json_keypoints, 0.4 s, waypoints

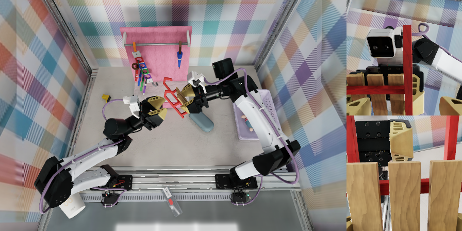R 231 -39 378, -10 93 -35, 97 2 -24, 65. L 195 35 406, 25 -84 49, -96 -12 27, 52. Camera -161 1 954, 50 0 -87, -1 -100 -1
{"right": {"points": [243.3, -151.0, 419.2, 189.9, -39.7, 387.8, 272.5, -38.4, 367.3]}, "left": {"points": [165.4, 135.4, 346.6, 160.5, 30.7, 415.2, 229.1, 39.5, 395.9]}}

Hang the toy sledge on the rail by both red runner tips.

{"right": {"points": [243.3, -151.0, 419.2, 209.7, -39.4, 382.9, 252.7, -38.7, 372.2]}, "left": {"points": [175.3, 110.8, 358.9, 166.1, 6.4, 427.1, 233.8, 11.9, 408.2]}}
